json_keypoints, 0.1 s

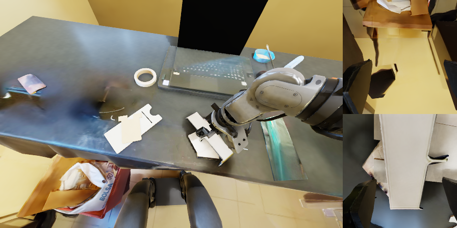R 271 -140 33, 9 10 -99, -55 83 3, 72. L 91 459 38, 6 33 -94, -98 19 0, 78. Camera 153 3 381, 45 -6 -89, -4 -100 5
{"right": {"points": [260.0, -151.5, 152.0, 296.1, -177.6, 31.5, 245.3, -101.5, 34.6]}, "left": {"points": [83.3, 419.2, 151.6, 42.4, 468.0, 38.7, 138.7, 449.1, 38.2]}}

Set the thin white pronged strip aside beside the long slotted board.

{"right": {"points": [270.3, -151.3, 146.8, 307.0, -173.0, 27.8, 263.4, -106.4, 28.9]}, "left": {"points": [83.3, 419.2, 151.6, 41.5, 468.0, 38.6, 139.4, 448.7, 38.1]}}
